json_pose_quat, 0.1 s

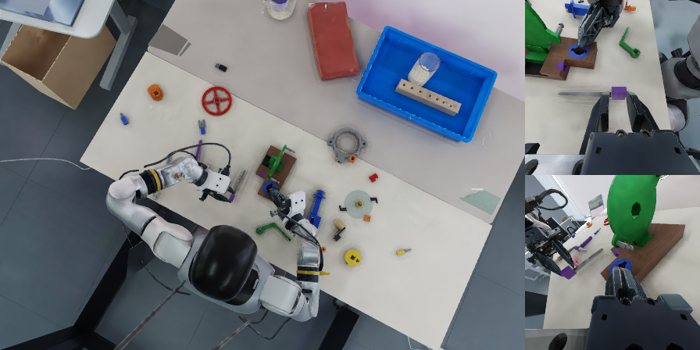R 247 -16 35, 49 81 -31, 68 -58 -45, 0. L 183 90 50, -6 -76 -65, -100 0 9, 22. Camera 49 -72 1468, 16 7 -98, 40 -91 0
{"right": {"position": [0.247, -0.016, 0.035], "rotation": [0.405, -0.780, -0.213, -0.426], "gripper": 0.000}, "left": {"position": [0.183, 0.090, 0.050], "rotation": [0.325, 0.656, -0.627, 0.265], "gripper": 0.022}}

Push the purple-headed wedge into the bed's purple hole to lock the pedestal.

{"right": {"position": [0.242, -0.016, 0.026], "rotation": [0.402, -0.792, -0.209, -0.409]}, "left": {"position": [0.179, 0.071, 0.043], "rotation": [0.340, 0.628, -0.632, 0.301], "gripper": 0.000}}
